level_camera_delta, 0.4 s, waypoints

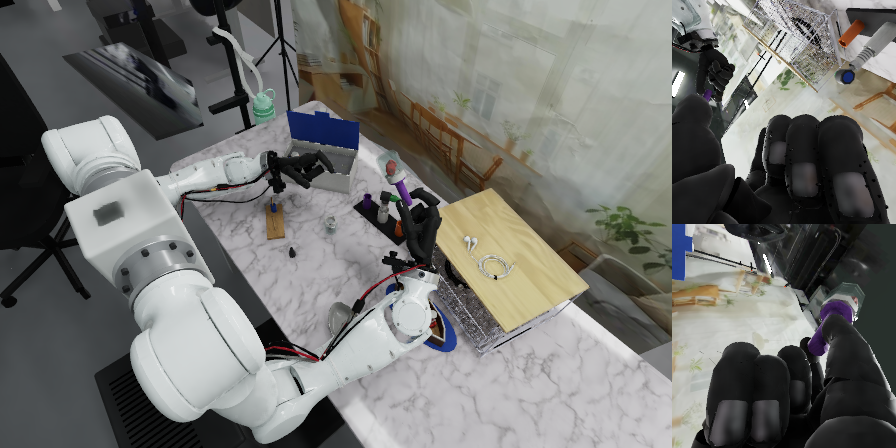R 147 574 496, -46 -78 41, -62 -4 -78, 14, tips 7 -129 190, 20 -144 183, 11 -119 114, 15 -111 103, 21 -115 96. L -44 722 687, 59 10 -80, 80 -17 57, 60, tips -48 119 204, -38 186 204, -11 118 119, -7 114 105, 2 117 92. Camera 964, 0 80 60, 100 0 0

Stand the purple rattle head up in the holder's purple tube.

R501513501479500471486t499500500i500499501r500500500l500500500 L500500500500500500503t501500500i501499500l500500500
